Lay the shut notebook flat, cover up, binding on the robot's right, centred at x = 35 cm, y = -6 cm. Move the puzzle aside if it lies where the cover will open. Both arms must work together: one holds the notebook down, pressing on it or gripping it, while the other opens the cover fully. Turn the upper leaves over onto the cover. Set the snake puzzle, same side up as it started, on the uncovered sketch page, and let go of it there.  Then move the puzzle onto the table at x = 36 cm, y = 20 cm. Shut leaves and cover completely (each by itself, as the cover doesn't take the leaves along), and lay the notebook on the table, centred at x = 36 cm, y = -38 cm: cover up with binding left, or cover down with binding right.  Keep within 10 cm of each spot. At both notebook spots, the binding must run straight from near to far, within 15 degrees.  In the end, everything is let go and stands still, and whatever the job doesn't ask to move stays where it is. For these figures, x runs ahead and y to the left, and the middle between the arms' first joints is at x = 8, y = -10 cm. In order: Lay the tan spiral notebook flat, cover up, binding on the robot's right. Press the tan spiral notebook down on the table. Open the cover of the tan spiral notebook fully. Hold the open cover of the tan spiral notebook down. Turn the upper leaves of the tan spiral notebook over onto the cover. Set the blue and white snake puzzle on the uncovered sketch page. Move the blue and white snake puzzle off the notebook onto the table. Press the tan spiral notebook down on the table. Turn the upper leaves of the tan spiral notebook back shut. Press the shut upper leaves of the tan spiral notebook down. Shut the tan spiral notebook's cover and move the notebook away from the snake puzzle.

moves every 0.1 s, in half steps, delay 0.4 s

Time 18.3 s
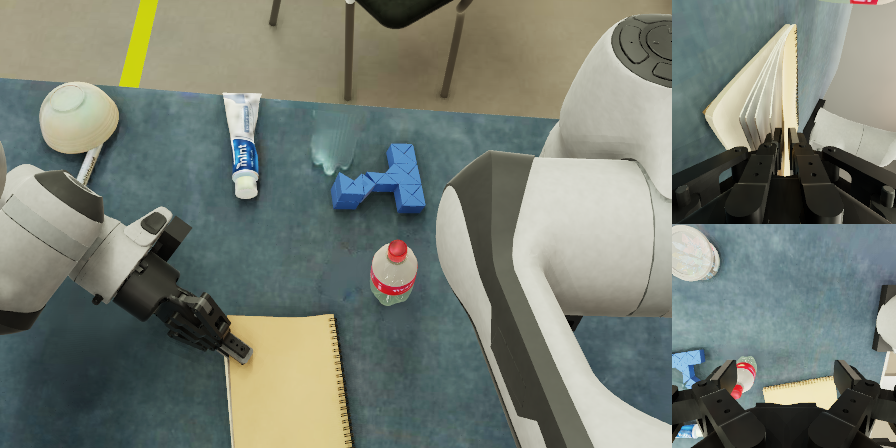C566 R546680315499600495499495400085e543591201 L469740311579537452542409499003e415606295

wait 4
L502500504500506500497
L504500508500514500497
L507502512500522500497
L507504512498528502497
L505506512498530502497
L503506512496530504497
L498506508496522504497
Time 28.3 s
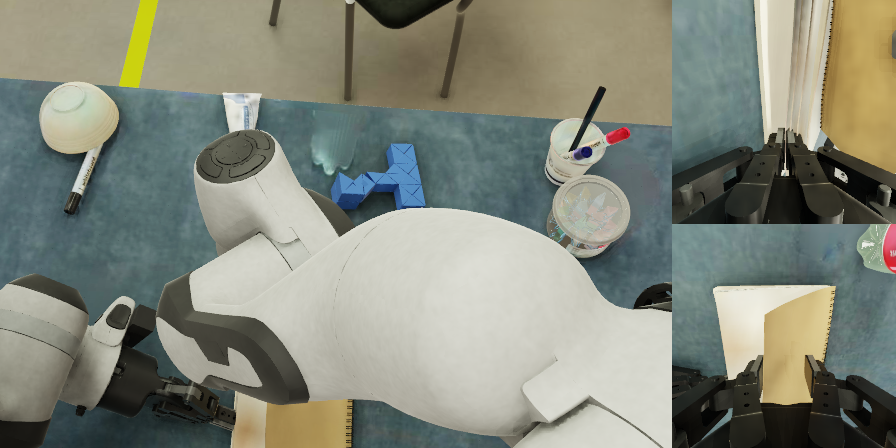C566 R488727312507598479600492498030e533586252 L467748293585547477548412498001e415600289

R595492479501502522500 L500524506
R585498479501502520500 L500524506
R585512481501504518515 L500524506
R585524481503504514515 L500524506
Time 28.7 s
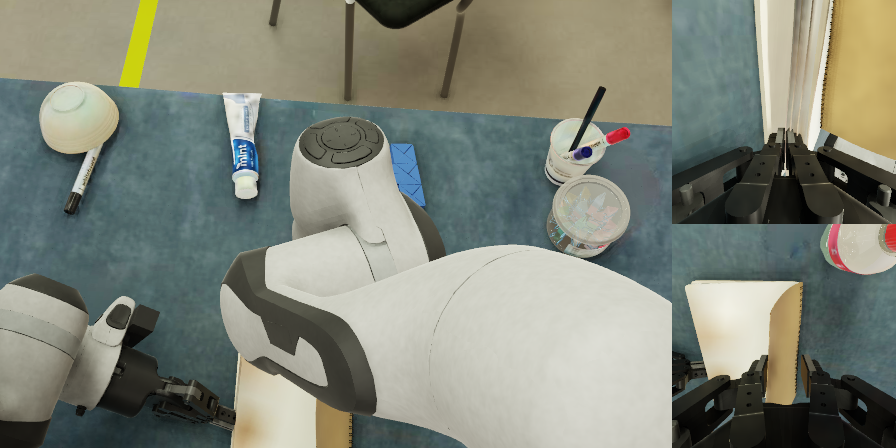C566 R502722311497598479600503499030e540584243 L467748293585547477548412498001e415600289

R571526482503504512512 L500524506
R571536482502502508509 L500524506
R569544484500502504505 L500524506
R555540487 L500524506
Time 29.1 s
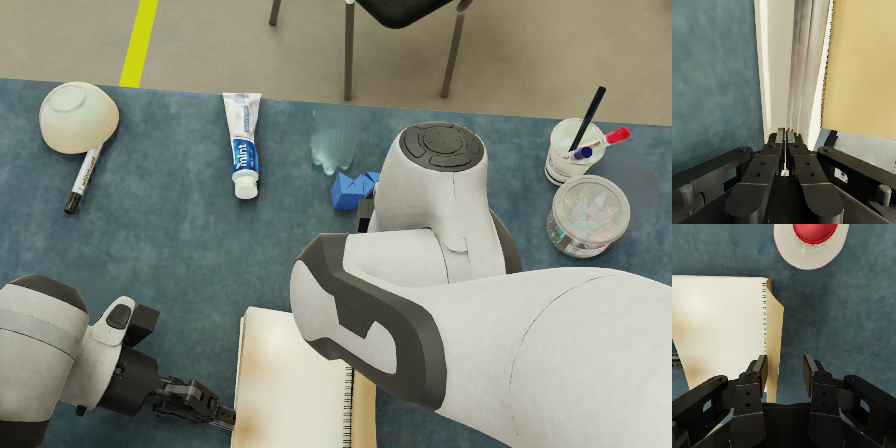C566 R515723310490597479599510499041e544583239 L467748293585547477548412498001e415600289

R555554489500502494500 L500524506
R556566493499502488500 L500524506
R548576493499502482500 L500524506
R540580494497502480500 L500524506
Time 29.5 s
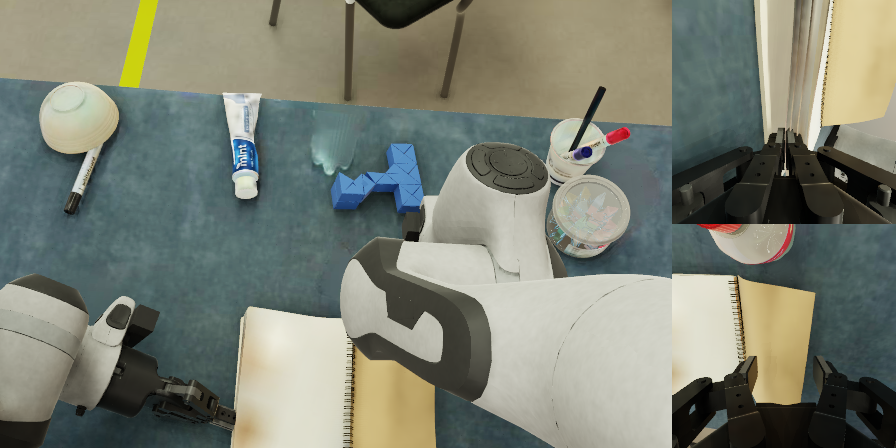C566 R524728309487597480599513498050e545583240 L467748293585547477548412498001e415600289

R526570495497504482500 L500524506
R514558495497504484500 L500524506
R506548498497506488500 L500524506
R500540500497506490500 L500524506
